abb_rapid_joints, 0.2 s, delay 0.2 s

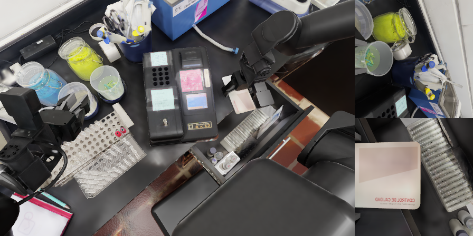R joints 29 -117 1 -119 20 -24 41, 297 -360 -5, 0 0 -100, 35 94 0, 92. L joints -37 48 -15 -128 82 69 15, 483 120 204, 64 -58 -50, -67 -74 0, 31. Camera 160 26 674, 26 -19 -95, -58 -81 0
T_ROB_R: MoveAbsJ [29.2,-117.1,1.3,-119.3,19.9,-23.8,41.1], vmax, fine, tool0;
T_ROB_R: g_MoveTo 92.2;
T_ROB_L: MoveAbsJ [-37.0,47.9,-14.6,-127.8,82.3,69.3,15.2], vmax, fine, tool0;
T_ROB_L: g_MoveTo 31.0;

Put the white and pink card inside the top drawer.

T_ROB_R: MoveAbsJ [30.4,-117.4,0.4,-119.0,19.5,-23.5,41.2], vmax, fine, tool0;
T_ROB_R: g_MoveTo 92.1;
T_ROB_L: g_MoveTo 31.7;
